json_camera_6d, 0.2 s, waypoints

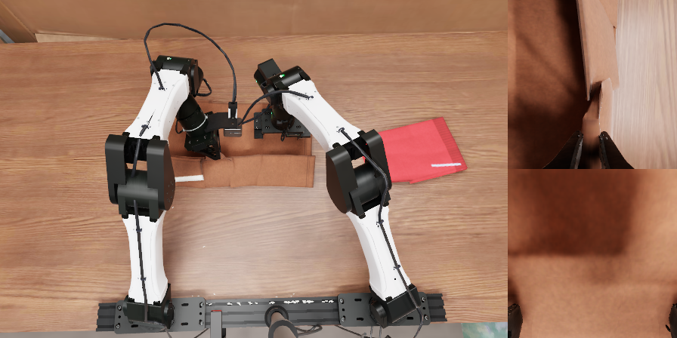R 71 -91 973, 1 32 95, 100 -2 -1, 89. L -92 -37 889, 37 64 68, 3 72 -69, 12. Camera 906, 0 -33 -94
{"right": {"position": [0.071, -0.091, 0.973], "rotation": [-0.016, -0.947, 0.321, 1.000, -0.019, -0.007], "gripper": 0.089}, "left": {"position": [-0.092, -0.037, 0.889], "rotation": [0.928, -0.280, -0.247, 0.032, 0.719, -0.694], "gripper": 0.012}}

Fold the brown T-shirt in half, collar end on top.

{"right": {"position": [0.073, -0.083, 0.989], "rotation": [-0.006, -0.937, 0.349, 0.999, -0.020, -0.035], "gripper": 0.090}, "left": {"position": [-0.096, -0.034, 0.900], "rotation": [0.935, -0.262, -0.237, 0.033, 0.734, -0.678], "gripper": 0.000}}
